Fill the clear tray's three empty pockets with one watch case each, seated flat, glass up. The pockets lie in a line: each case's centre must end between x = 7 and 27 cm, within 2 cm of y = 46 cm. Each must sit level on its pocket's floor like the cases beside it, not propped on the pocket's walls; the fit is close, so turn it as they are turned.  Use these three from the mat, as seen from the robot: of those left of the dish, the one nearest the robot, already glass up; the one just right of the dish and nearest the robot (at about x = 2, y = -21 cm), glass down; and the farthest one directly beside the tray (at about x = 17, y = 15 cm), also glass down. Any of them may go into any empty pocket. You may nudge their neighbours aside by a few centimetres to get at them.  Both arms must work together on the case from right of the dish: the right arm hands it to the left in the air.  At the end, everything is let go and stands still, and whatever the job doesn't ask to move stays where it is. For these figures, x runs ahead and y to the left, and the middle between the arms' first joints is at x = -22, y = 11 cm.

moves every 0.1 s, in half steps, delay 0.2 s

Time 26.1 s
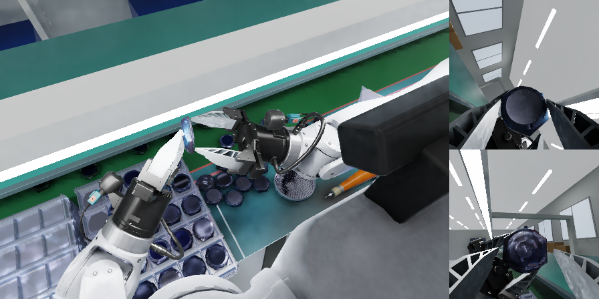C554 R487580317409460487483508598065e617583349 L485580317548455575507416446053e476609194

R509506498 L492500499
R509506498 L492500499
R506506498e511506491
R503504498e509508493
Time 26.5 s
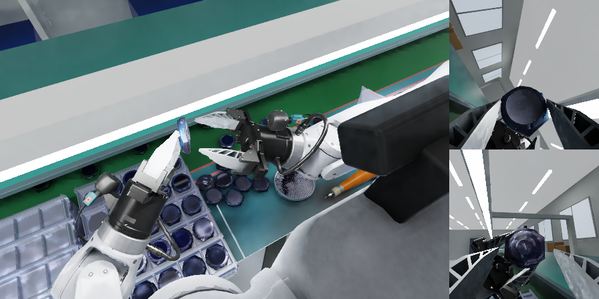C554 R489581317409460487483508598065e618583348 L484580317548455575507416446053e475609194

hold
hold
hold
hold
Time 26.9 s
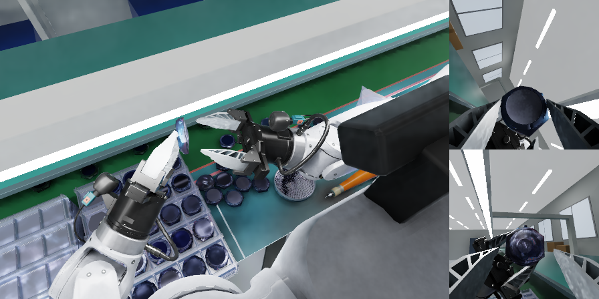C554 R489581317409460487483508598065e619584347 L483580317548455575507416446053e475609194

hold
L501510504498500504490e496500501
L501536517493498513490e483496504
L499574531483496527490e463490509
L492608542476496540490e449484513
L478636546473494552490e435478518
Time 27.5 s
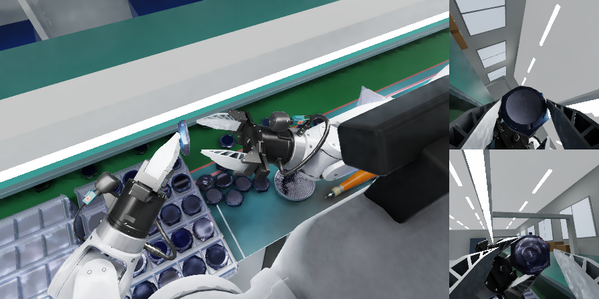C554 R489582317409460487483508598065e619584347 L483585319550462578513415450053e472608195

L457658542470492565490e426470523
L431670532469494573490e423460526
L402666522470494581490e421452530
L372654510472494586490e425444531
